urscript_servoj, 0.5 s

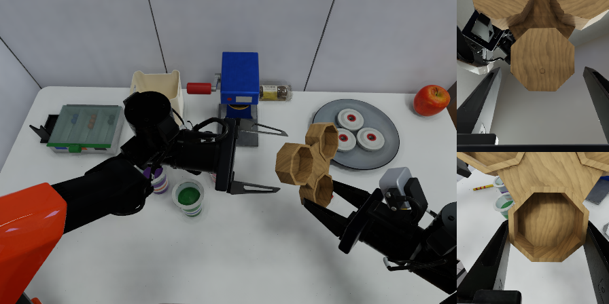R joints 25 67 -30 -23 25 11, 239 -141 218, 62 75 -22, 70 -66 -28, 59. L joints -40 107 -70 -39 -58 -150, 260 -64 282, -11 -99 1, 85 -9 51, 77. Camera 56 0 656, 50 2 -86, 3 -100 0
servoj([0.4360, 1.1764, -0.5291, -0.4067, 0.4299, 0.1862]) # right
rq_move(96) # right
servoj([-0.7022, 1.8678, -1.2159, -0.6874, -1.0087, -2.6124]) # left
rq_move(47) # left

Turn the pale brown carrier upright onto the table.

rq_move(205) # right
servoj([-0.6552, 1.8320, -1.1673, -0.7076, -1.0500, -2.6177]) # left
rq_move(45) # left
